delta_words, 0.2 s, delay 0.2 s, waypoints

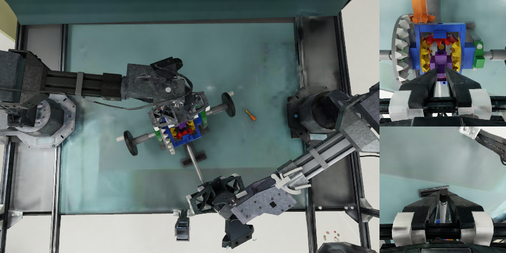R 57 684 -68, -26 96 10, -90 -21 -37, 13. L -17 639 127, 0 100 -5, 92 2 38, 11. Camera 797, 2 99 16, 100 -2 0

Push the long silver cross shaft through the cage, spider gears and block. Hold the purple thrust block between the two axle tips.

R right 0 tipaway 0 close 13 L left 1 down 13 near 1 tipaway 0 close 11
